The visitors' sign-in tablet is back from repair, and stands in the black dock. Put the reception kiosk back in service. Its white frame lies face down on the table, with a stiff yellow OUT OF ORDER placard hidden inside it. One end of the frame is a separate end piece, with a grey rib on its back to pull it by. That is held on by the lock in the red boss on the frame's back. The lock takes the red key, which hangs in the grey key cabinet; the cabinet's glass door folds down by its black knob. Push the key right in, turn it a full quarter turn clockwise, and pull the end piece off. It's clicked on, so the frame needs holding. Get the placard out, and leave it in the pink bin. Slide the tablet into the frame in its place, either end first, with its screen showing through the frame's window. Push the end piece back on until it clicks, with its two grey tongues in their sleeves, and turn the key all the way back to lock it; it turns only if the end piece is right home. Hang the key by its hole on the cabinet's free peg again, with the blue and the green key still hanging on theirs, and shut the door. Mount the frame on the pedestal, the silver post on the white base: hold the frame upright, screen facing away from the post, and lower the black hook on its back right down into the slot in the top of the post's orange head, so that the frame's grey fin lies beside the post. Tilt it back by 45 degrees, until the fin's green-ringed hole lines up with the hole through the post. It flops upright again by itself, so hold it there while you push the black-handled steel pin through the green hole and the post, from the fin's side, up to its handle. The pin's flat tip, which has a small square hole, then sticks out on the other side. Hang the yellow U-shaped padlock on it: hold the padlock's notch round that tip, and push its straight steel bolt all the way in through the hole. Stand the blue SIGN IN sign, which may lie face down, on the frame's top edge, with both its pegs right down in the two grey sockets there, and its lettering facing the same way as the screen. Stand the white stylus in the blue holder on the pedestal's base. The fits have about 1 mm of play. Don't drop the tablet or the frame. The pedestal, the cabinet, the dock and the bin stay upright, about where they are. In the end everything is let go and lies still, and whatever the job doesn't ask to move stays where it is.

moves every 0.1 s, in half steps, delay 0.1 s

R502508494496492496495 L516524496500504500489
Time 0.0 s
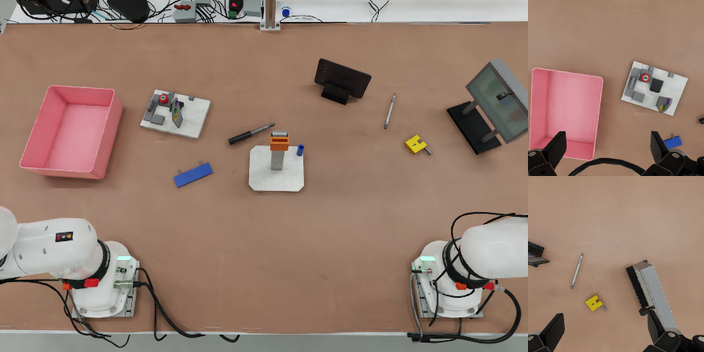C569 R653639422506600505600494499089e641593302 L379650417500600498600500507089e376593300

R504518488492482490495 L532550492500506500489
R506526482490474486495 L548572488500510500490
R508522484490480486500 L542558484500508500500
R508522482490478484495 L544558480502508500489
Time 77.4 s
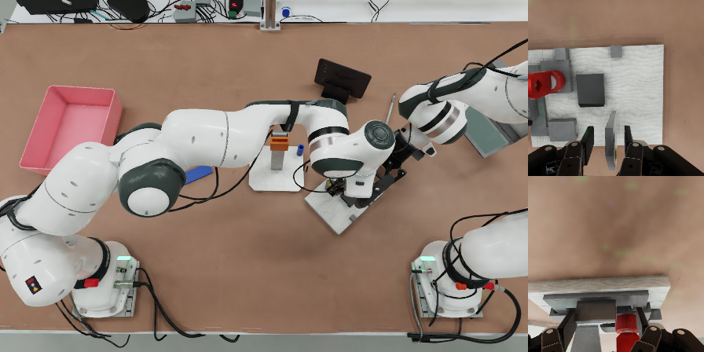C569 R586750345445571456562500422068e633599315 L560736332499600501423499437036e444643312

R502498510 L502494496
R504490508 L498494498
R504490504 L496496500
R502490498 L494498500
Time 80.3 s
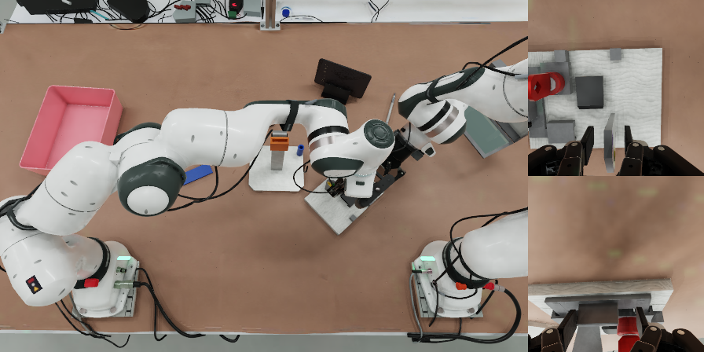C569 R586751345444571457562501422068e633599316 L560736331499600499424499435036e444643312

hold
hold
hold
hold
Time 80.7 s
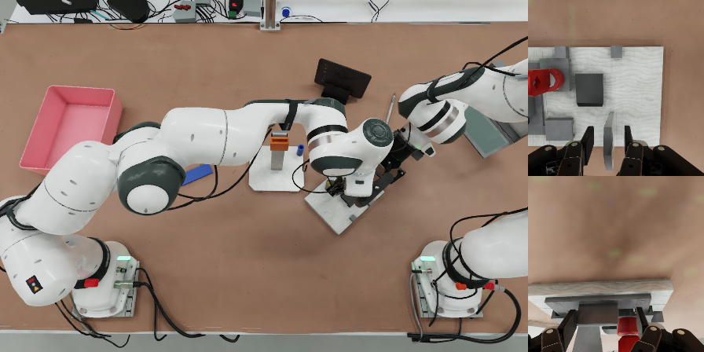C569 R586751345444571457562501422068e633599316 L559736331499600499425498434036e444643313

hold
hold
hold
hold
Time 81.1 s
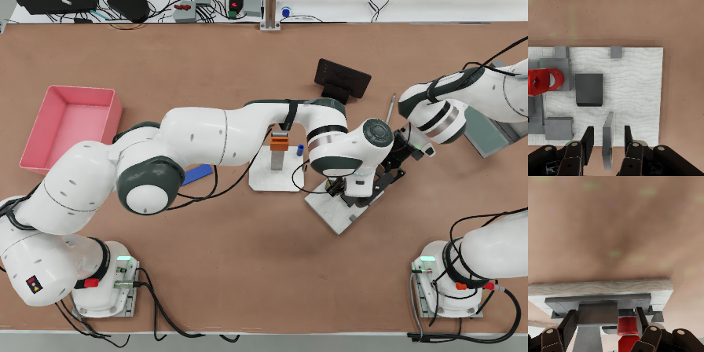C569 R586751345444571457562501421068e633599316 L559736331499600499425498433036e444643313

hold
hold
hold
hold
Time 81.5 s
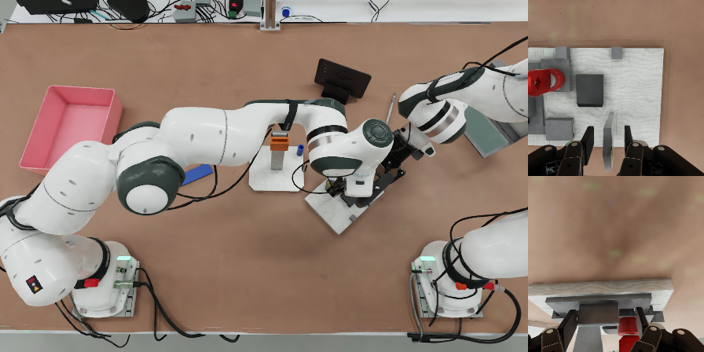C569 R586750346444571457562501421068e633599316 L559736331499600499426499433036e444643313

hold
hold
hold
hold
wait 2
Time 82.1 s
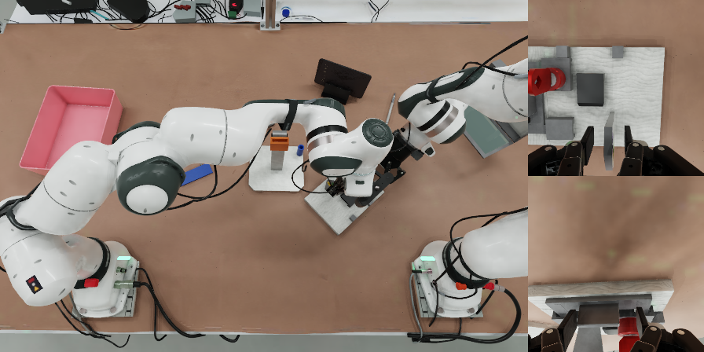C569 R586751346444571457562501421068e633599316 L559736332499600499426499433036e444643313

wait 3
R496500502502496500500
R492500506500492500500
R488500510500488500500
R488502508500492500500
R490504506
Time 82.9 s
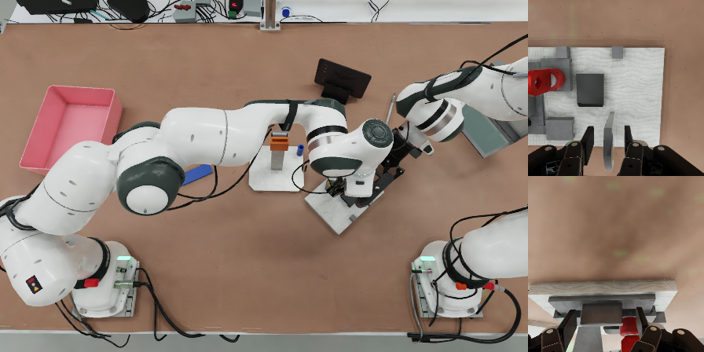C569 R585750347446571455565501424068e632600317 L559736331499600499426499433036e444643312

R496504500
R498502498
hold
hold
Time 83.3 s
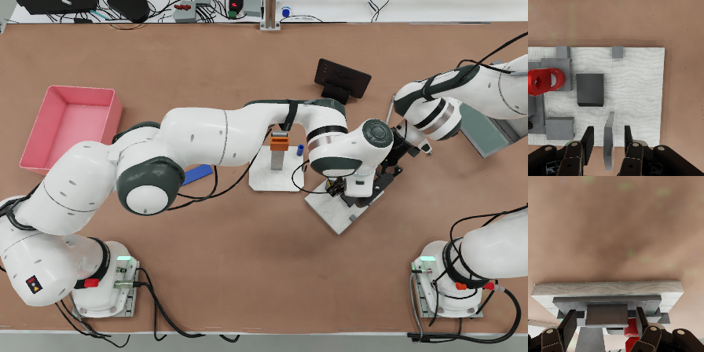C569 R584751347446571455565501424068e632600318 L559736331499600499426499433036e444643312

hold
R500500498500498498460 L500500500500502500464
R500500498500498498460 L500500500500502500464
R500500500500500498460 L500500500500502500466
R502500500500500500460 L500500500500502500482
